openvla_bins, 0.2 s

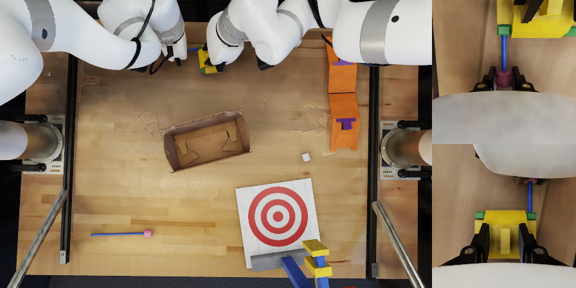R -18 -252 799, -34 7 94, -14 -99 2, 34. L -106 -276 837, 4 2 100, 14 99 -3, 21. Camera 860, 0 -3 -100

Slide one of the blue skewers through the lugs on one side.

128 128 128 127 129 128 121 128 129 128 128 128 128 0
